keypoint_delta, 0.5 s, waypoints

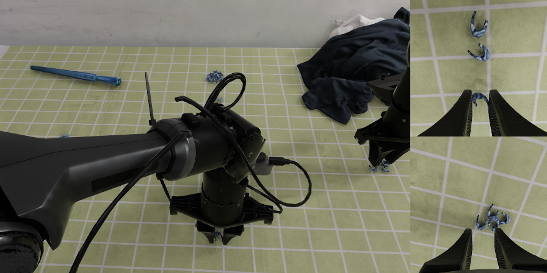R 322 489 401, 0 100 -2, 98 1 21, 23. L 18 498 253, -3 100 -3, 99 2 -10, 14. Camera 525, -1 73 68, 100 1 0

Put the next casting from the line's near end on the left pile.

R500491500496500499505499501 L499489501490500505518501502
